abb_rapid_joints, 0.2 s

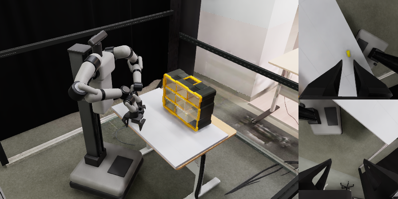R joints -55 74 -75 -140 -7 59 -59, 303 -198 204, -1 -4 -100, 100 -4 -1, 89. L joints -11 58 -63 -138 27 64 8, 231 67 60, 14 -26 -96, -89 -45 0, 29. Camera 831 -1395 1307, -28 78 -56, 94 34 0
T_ROB_R: MoveAbsJ [-55.1,73.7,-75.3,-140.3,-6.8,59.0,-58.6], vmax, fine, tool0;
T_ROB_R: g_MoveTo 88.9;
T_ROB_L: MoveAbsJ [-11.3,57.9,-62.9,-137.7,27.0,64.4,7.5], vmax, fine, tool0;
T_ROB_L: g_MoveTo 29.2;

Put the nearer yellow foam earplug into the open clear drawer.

T_ROB_L: MoveAbsJ [-9.7,57.7,-61.8,-137.1,27.6,63.4,8.7], vmax, fine, tool0;
T_ROB_L: g_MoveTo 30.3;
